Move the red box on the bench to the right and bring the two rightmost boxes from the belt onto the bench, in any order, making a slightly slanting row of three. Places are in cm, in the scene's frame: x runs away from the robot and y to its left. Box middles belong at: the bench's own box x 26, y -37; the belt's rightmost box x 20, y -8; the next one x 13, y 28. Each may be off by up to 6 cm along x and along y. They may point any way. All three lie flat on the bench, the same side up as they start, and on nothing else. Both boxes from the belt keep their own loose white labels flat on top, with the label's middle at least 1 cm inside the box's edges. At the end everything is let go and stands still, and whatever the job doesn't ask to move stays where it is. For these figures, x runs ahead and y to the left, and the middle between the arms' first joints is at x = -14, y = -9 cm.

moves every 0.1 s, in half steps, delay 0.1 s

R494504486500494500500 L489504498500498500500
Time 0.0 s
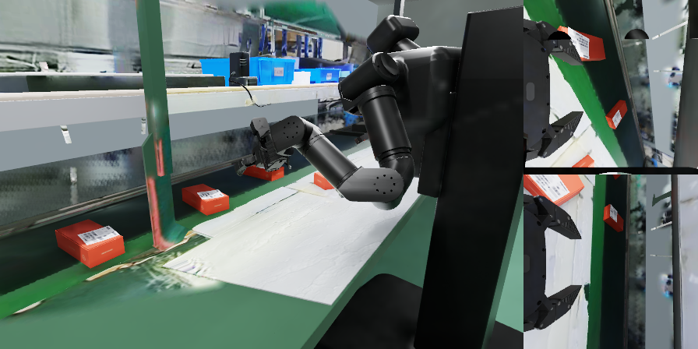C516 R612571639431556545555501584108e690560539 L490576529469559575592498540108e570560430

R488508475499488499500 L476508497499496499500
R480518454498478496500 L454516494496492499500
R472520439498472496500e557466497 L440522491494488500500
R478522447496478496500e552468502 L450518495497490500500
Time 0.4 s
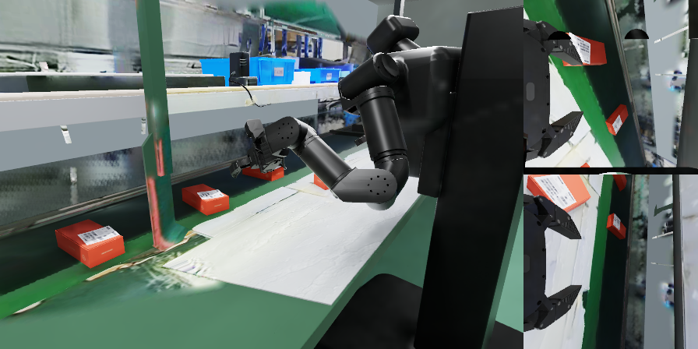C516 R608572632426557536545501589108e694557538 L483579528466560572590498544108e566561432

R482522451498478493500 L450520495497490500500
R475522442500472494500 L437524492496488499500e458502510
R476522443498474496500 L442522493494490497500e457500509
R478524444498476496500 L440522491494490497500
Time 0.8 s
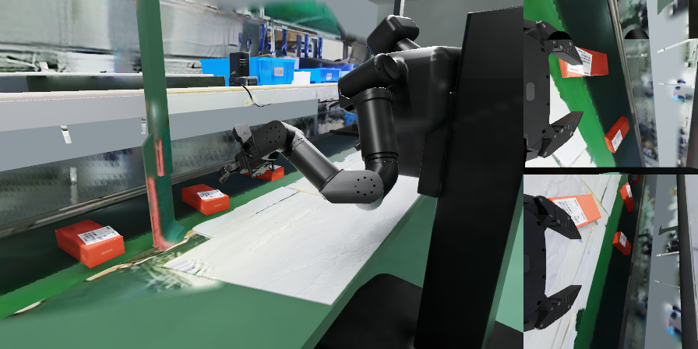C516 R603576619423560521526501596108e704551540 L470584526460563567586499552108e559562435

R475522439498472496500e536470522 L436524493496488499500
R476522443498474496500e532474527 L442522493496488499500
R478522444500474494500 L445520495497490497500
R473524435500472494500 L440522494497488497500
